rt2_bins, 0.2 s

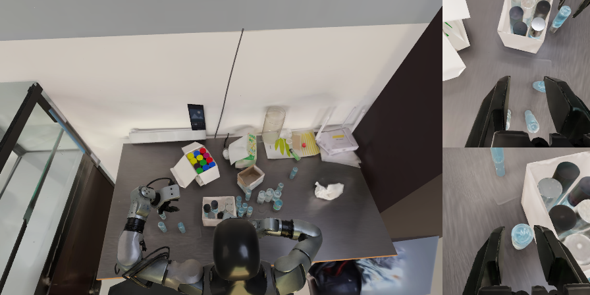R 211 41 91, 23 73 -65, 95 -31 -1, 29. L 273 215 194, 10 -57 -82, -98 -19 1, 34. Camera -84 49 1092, 57 -1 -82, -3 -100 0

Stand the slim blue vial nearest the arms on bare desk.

0 129 128 118 128 128 128 168 128 128 128 128 128 128 146
